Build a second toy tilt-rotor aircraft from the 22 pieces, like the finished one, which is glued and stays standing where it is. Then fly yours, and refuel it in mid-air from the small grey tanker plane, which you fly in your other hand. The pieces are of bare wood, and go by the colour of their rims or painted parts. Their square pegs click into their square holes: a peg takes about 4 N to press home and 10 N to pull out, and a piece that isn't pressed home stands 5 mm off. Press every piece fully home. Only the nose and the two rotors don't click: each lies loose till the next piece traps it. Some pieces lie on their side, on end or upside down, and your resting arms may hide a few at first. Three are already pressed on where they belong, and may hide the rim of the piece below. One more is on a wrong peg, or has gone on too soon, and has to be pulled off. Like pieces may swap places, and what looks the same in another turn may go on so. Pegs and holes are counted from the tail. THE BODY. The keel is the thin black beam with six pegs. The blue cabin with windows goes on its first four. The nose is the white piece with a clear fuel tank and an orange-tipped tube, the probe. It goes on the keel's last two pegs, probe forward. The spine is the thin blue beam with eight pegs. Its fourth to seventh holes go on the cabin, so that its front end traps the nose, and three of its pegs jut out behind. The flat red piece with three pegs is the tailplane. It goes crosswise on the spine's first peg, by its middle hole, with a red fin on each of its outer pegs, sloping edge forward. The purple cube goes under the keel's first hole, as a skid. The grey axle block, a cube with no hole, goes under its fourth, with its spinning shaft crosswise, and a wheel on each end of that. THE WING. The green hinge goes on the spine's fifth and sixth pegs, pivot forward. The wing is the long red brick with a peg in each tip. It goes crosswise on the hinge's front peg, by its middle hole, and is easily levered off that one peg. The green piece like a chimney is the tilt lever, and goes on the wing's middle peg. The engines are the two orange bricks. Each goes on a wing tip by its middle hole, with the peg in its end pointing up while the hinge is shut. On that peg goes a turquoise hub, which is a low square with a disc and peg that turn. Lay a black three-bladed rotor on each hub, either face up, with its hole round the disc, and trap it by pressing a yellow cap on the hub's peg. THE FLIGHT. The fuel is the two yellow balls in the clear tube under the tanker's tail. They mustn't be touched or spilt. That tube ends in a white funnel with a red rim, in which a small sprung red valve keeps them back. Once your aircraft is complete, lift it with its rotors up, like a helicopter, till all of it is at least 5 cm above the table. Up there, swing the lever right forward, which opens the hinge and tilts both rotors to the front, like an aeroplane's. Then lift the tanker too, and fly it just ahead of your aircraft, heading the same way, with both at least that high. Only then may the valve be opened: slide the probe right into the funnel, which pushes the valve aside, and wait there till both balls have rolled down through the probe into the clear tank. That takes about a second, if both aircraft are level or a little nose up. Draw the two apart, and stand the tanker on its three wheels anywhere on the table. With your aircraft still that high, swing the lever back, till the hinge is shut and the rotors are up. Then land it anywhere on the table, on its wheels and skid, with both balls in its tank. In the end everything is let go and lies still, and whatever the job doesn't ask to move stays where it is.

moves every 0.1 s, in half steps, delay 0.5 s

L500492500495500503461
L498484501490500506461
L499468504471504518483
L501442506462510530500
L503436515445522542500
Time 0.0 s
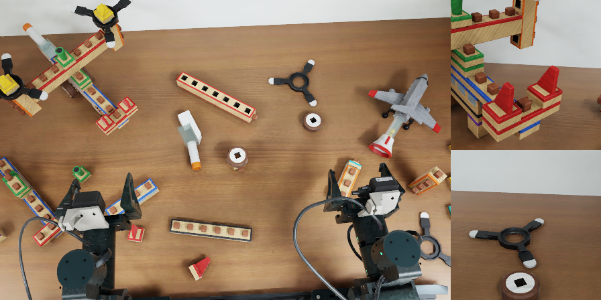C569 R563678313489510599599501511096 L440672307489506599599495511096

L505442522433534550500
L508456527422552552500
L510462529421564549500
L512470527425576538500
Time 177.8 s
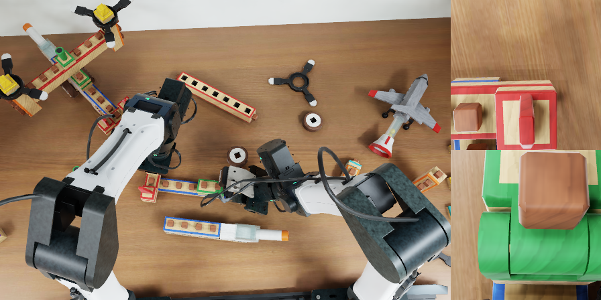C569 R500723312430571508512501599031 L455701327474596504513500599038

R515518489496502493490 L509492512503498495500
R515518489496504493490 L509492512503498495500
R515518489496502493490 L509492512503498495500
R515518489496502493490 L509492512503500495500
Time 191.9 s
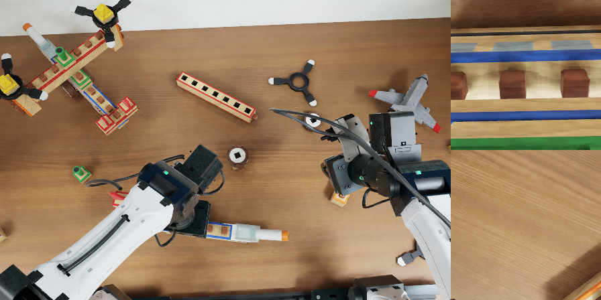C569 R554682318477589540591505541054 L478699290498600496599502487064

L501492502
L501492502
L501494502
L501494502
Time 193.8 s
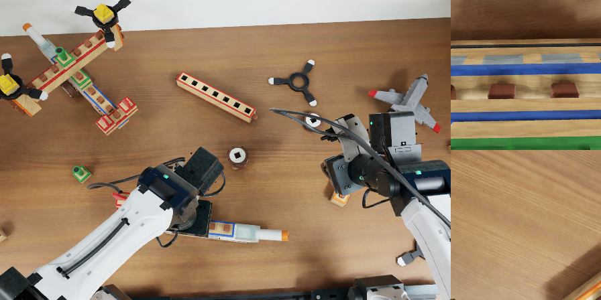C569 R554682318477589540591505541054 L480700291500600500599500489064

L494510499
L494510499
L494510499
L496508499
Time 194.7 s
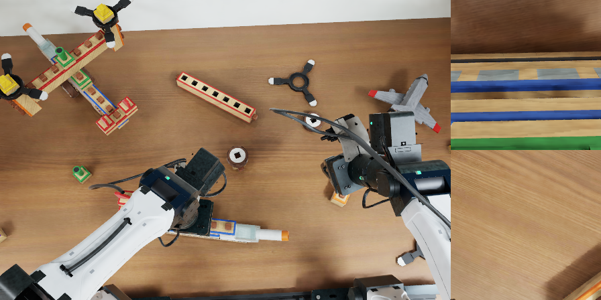C569 R554682318477589540591505541054 L480702292500600501599500489064

L499504498498500501490
L499506498
L499508498495500503490
L499510498
L499510498495500503490
L499508498
L499506498
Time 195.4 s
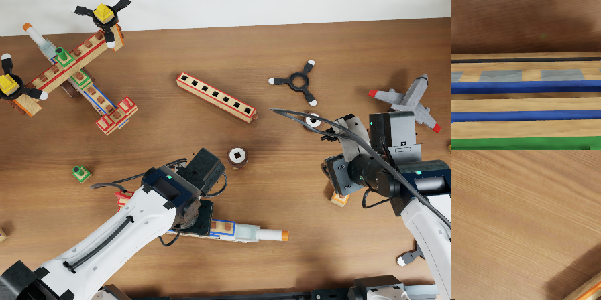C569 R554682318477589540591505541054 L480703292499600500599501488064

L499504498
L499504498
L499504498
L499504498
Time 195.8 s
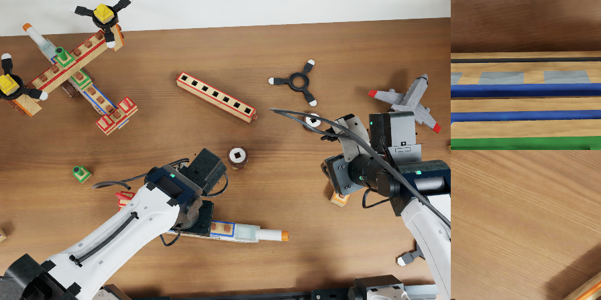C569 R554682318477589540591505541054 L480704292497600498599502488064

L499502498
L499502498
L499502498
L499502498
L499502498
L499502498
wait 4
L492512490495500503490
L484522482493498504490
L476534472490500508490
L470548460485500511490
L469548458483500512490
L465550455480500514490
L466544459482500516490
L464542459482500516490
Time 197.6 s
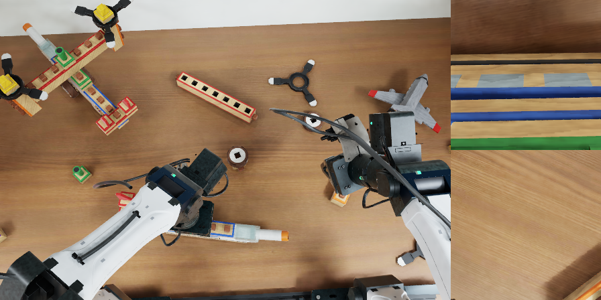C569 R554682318477589540591505541054 L480705292497600498599502488064

L476528472487500511490
L487514487495500505490
L497502497500500502490
L503494505504500499490
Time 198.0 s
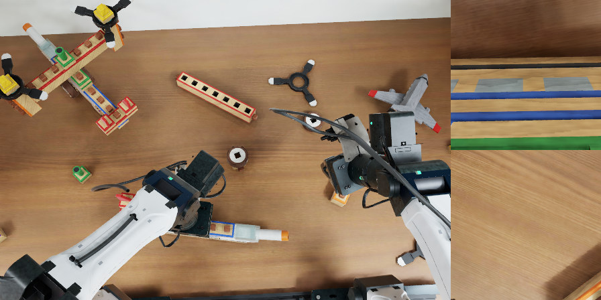C569 R554682318477589540591505541054 L480706291499600499599501489064

hold
L500498502
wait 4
L500498502502500500514
L500498502502500500510
L500498502502500500508
L501494504
L503492503
L503494503
L503494503
L508480508505500495500
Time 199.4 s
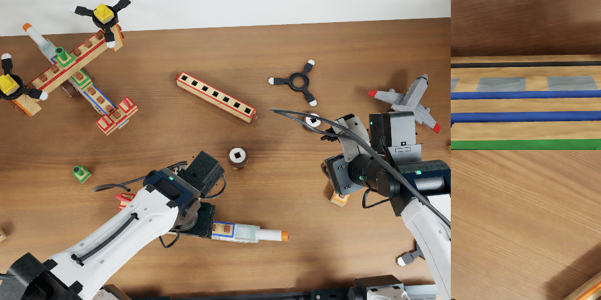C569 R554682318477589540591505541054 L479707291498600498599501489073

L511466513506500493500
L518434521508500492500
L525404526512500491500
L520408521511500490500
L509426506506500493500
L501456496499500498500
L499474494498500500500
L504480501
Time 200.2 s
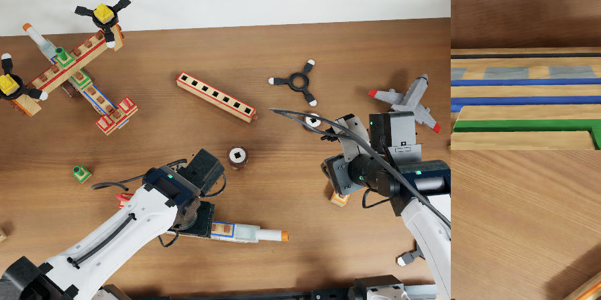C569 R554682318477589540591505541054 L480700292498600499599501488073

L507482506
L508482508503500495500
L508482508503500495500
L508482508503500495500
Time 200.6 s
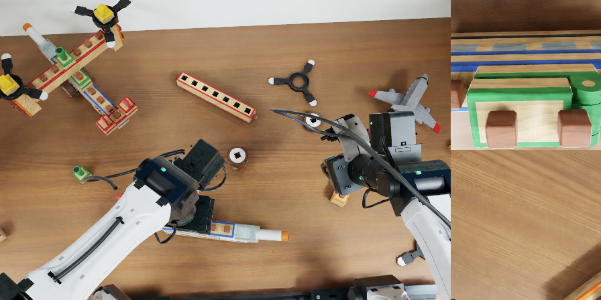C569 R554682318477589540591505541054 L479693291498600498599502488073

L509486506
L505492503
L504496501
hold
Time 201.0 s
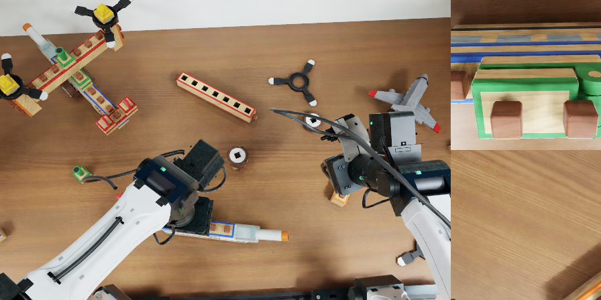C569 R554682318477589540591505541054 L479693290497600497599503488073

hold
hold
hold
hold
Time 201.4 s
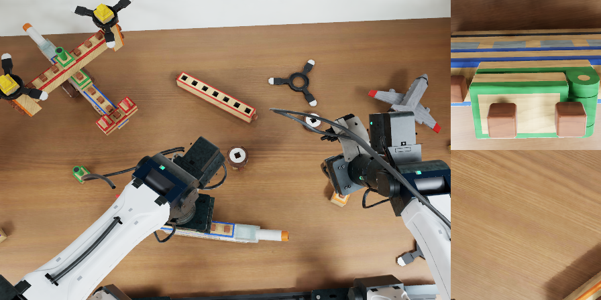C569 R554682318477589540591505541054 L479691292498600499599502488073

L503488505502500499500
L507478512505500497500
L514476526502496499500
L518482535500492502500
L540496565497484503505
L557512591495474505505
L570526615495462503500
L571536626495456503500
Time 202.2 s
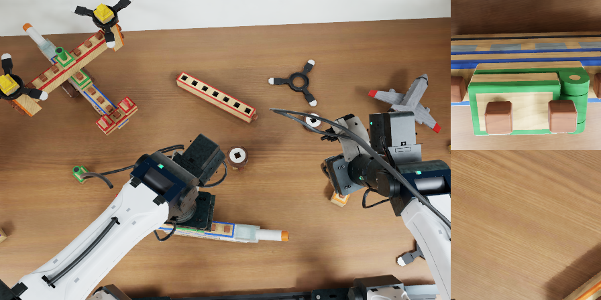C569 R554682318477589540591505541054 L481687293500600501599500488073

L566550620495452503500
L561560615496450501500
L548564591496452501500
L537564577496456501500
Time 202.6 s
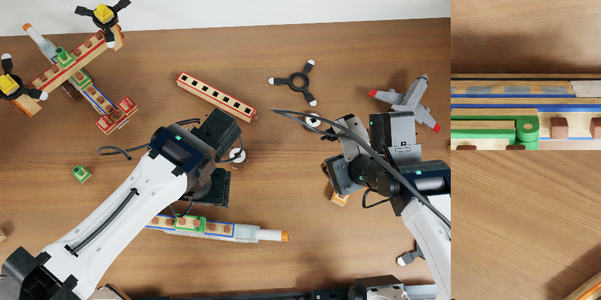C569 R554682318477589540591505541054 L490685307501600501600499495077

L523554553495464503500
L514546538497470503500
L505534522497478503500
L499528512497482503500
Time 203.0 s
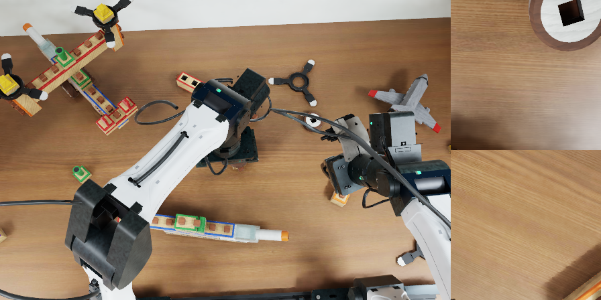C569 R554682318477589540591505541054 L502691327501600501599499516077

L498528508495488503500
L497528505495490503500
L497528505495492503500
L495530505495494505500
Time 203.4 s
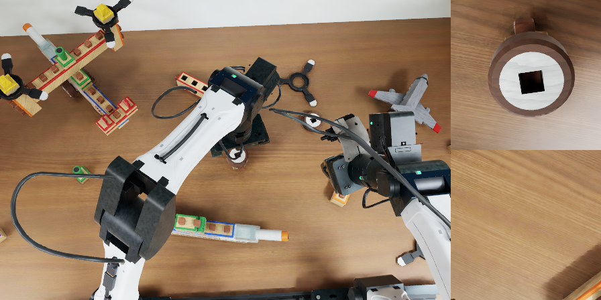C569 R554682318477589540591505541054 L505695333501600501596498528077

L495526503495494503500
L497516503
L500504502
hold
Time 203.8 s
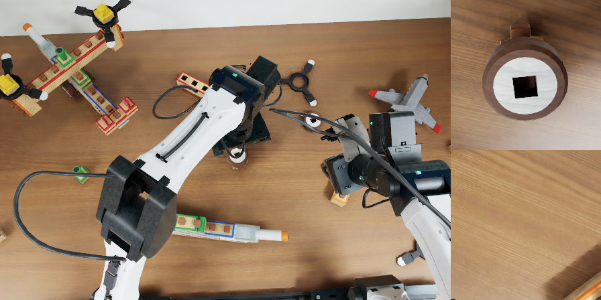C569 R554682318477589540591505541054 L505696334501600502595498532077

hold
hold
L495512495498500501500
L492524490495500505500
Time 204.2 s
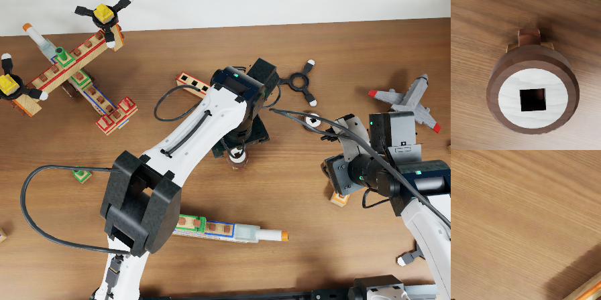C569 R554682318477589540591505541054 L505699334500600499594500535077

L487548485492498506500
L486570480490498508500
L488576481490498506500
L491568486493498504500
L492552490
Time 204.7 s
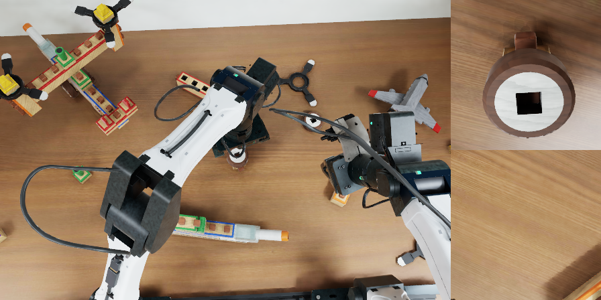C569 R554682318477589540591505541054 L505699335501600500594499535077

L492544490497498503500
L492540490
L491538488
L494528492498500501500
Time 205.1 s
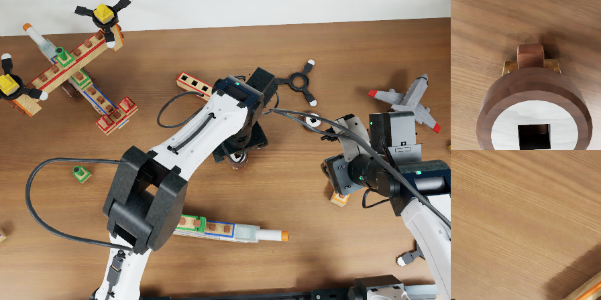C569 R554682318477589540591505541054 L505709334500600499593501536077

L497520495
L496514493
L494512492
L496508493
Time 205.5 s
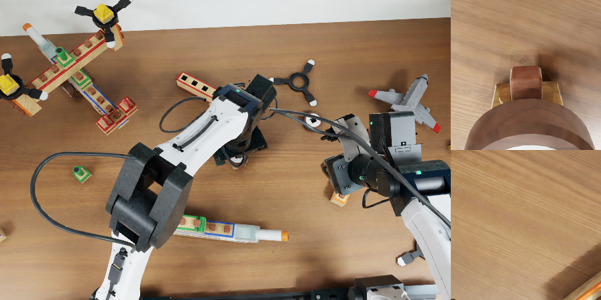C569 R554682318477589540591505541054 L505713335500600500593500537077

L496508493
L496508493
L496508493
L496506493
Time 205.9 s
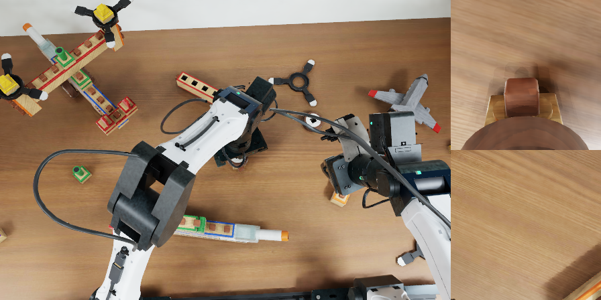C569 R554682318477589540591505541054 L506715335500600500593500537077

L496506493
L496504493
L496504493
L497502495
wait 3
L500500500502500499460
L500500500502500499460
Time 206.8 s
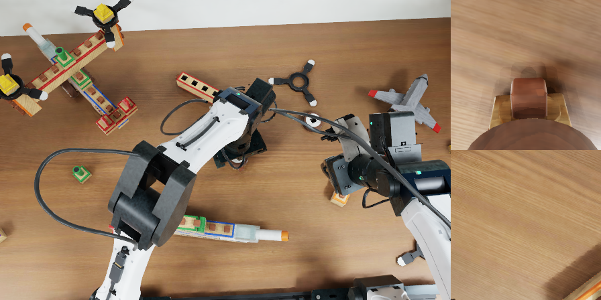C569 R554682318477589540591505541055 L505716334500600499593501537077

L501496502502500499460
L501494502502500499460
L501494504502500499460
L501494502502500499460
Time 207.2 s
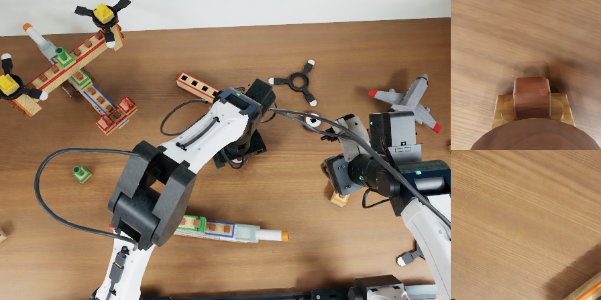C569 R554682318477589540591505541055 L505717334499600498593501537056

L501494504
L501494502
L501494502
L501494502
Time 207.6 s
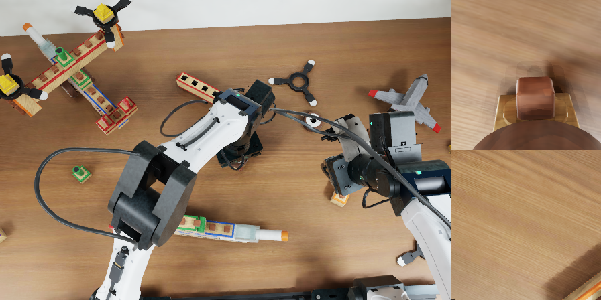C569 R554682318477589540591505541055 L505717334499600498593501537051

L501494502
L501494502
L501496502
L501496502
L501496502
L501496502
L501496502
L501496502
L501496502
R496494501502498500500 L505482505502500499490
R494490501504498501500 L506470510505500497490
R476474498509482504500 L509436514508500494490
R460458495515468508500 L512402519511500490490
R436436485525446514500 L507388514513506480490
R417420476533428518500 L501394502515510473490
R406412463538414521500 L506406499522524460490
R403408457544408523500 L519422498526534451490
R404404447550406524500 L528422494536546445490
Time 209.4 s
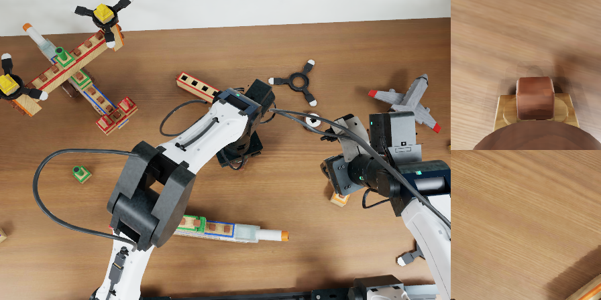C569 R553681317474588540589506545055 L505713334500600499593500537051

R408400437552406525500 L531418489544554445490
R414396428558408526500 L529406480552560446490
R419394424561412529500 L529398474559562450490
R429398419561416531500 L521398462566564456490
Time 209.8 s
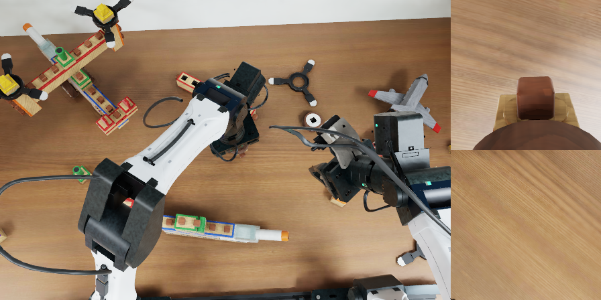C569 R544672314455580541571505570055 L505698337516598512593481532051

R438400415559420530500 L516400450568564463490
R450412423555430529500 L508406438573562470490
R460420427551440528500 L504408431576558473490
R470434437543450527500 L497416417579556478490
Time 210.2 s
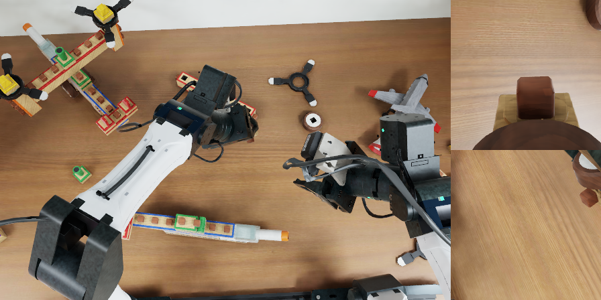C569 R531658306430564533535491593055 L509683339550581532585447500051

R476444443536458523500 L492424410580554482490
R481458457526466519500 L488436401583550487490
R485466466521474515500 L487444396586548492490
R489476477514482511500 L483458389585544495490
